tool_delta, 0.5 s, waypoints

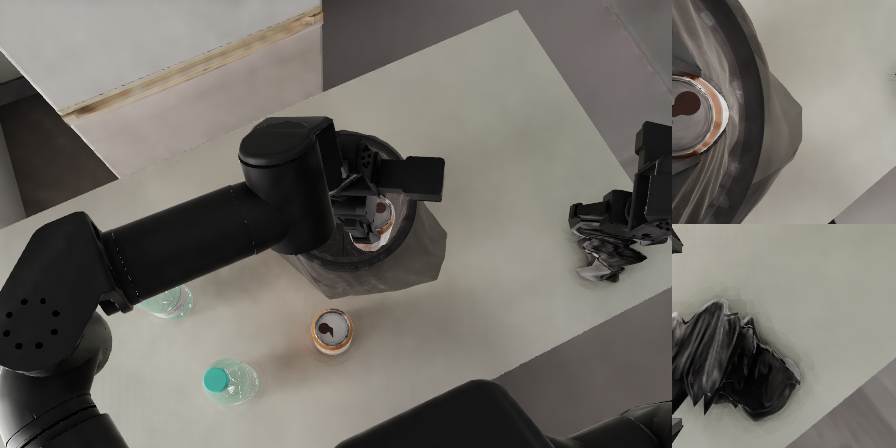R 443 982 263, 0 100 0, 97 0 -24, 106. L 53 850 254, 31 95 -4, -14 0 -99, 58. Camera 1050, 0 96 27, 100 0 0

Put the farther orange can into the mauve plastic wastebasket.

L489500533500500500495
